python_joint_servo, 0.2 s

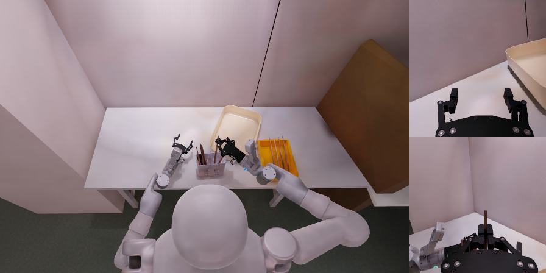R joints 70 70 -85 -121 80 -17 0, 464 -68 317, 63 76 16, 77 -63 -6, 4. L joints -13 23 26 -94 -11 2 -1, 588 97 137, 90 -43 8, -39 -88 -26, 69. Camera -81 16 1206, 54 -2 -84, -4 -100 0
right.servo_j([1.217, 1.217, -1.478, -2.115, 1.394, -0.301, -0.002])
right.gripper.move(0.004)
left.servo_j([-0.224, 0.409, 0.446, -1.641, -0.195, 0.030, -0.025])
left.gripper.move(0.069)

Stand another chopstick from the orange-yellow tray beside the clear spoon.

right.servo_j([1.157, 1.188, -1.524, -2.145, 1.304, -0.350, -0.167])
right.gripper.move(0.000)
